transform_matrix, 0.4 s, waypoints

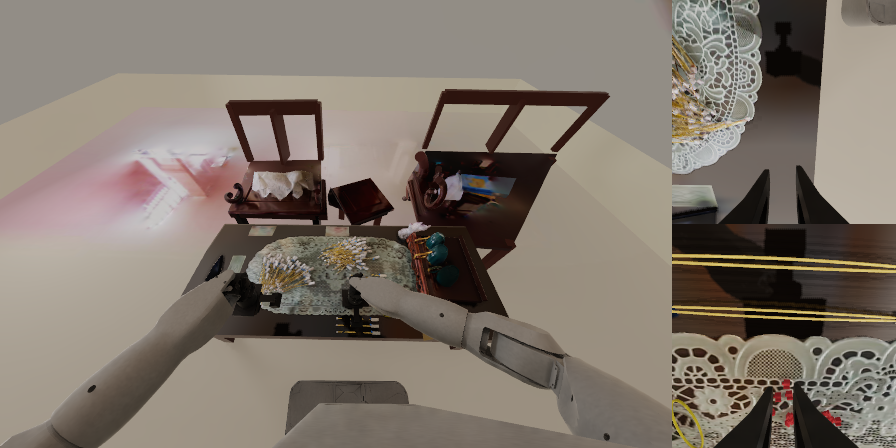R 436 -18 24, 0 0 -100, 0 100 0, 14. L 377 337 174, -1 0 -100, -100 2 1, 17. Base. Camera 158 59 914, 63 0 -78, 1 -100 0
right matrix: -1.000 -0.004 -0.001 0.436 -0.004 1.000 -0.004 -0.018 0.001 -0.004 -1.000 0.024; gripper: 0.014
left matrix: -0.023 -1.000 -0.007 0.377 -1.000 0.023 0.002 0.337 -0.002 0.007 -1.000 0.174; gripper: 0.017
base: 0.000 0.000 0.000

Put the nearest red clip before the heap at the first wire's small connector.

right matrix: -1.000 -0.004 -0.002 0.436 -0.004 1.000 -0.004 -0.017 0.003 -0.004 -1.000 0.015; gripper: 0.013
left gripper: 0.018
